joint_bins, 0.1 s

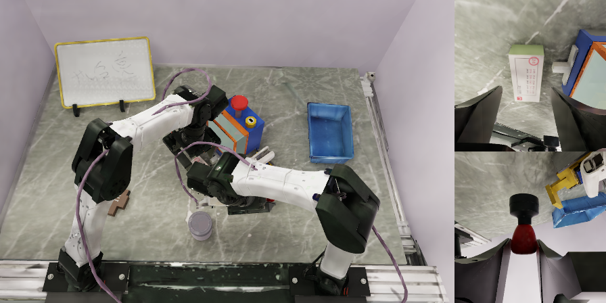R joints 62 100 72 -75 27 -27, 189 -146 119, 31 -39 -86, 95 9 30, 35. L joints -40 123 103 -70 -10 -81, 316 41 77, 12 11 -99, 67 -74 0, 71. Camera -175 -14 938, 52 -3 -86, 1 -100 4

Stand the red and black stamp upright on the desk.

124 126 122 128 126 122 60 127 128 128 127 127 127 198
